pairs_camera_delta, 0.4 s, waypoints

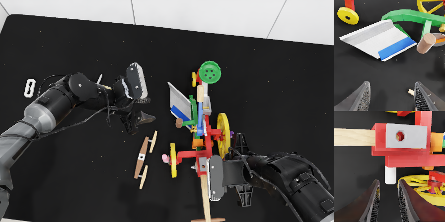R 130 127 697, -28 12 95, -6 -99 10, 19. L -47 -5 767, 64 16 75, 26 88 -40, 47. Camera 800, 0 -36 -93

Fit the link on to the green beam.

R: position x=+0 y=+0 z=+0 grip=-1 | L: position x=-128 y=-46 z=+39 rotation rx=-3.5 ry=-16.0 rz=-24.0 grip=+1
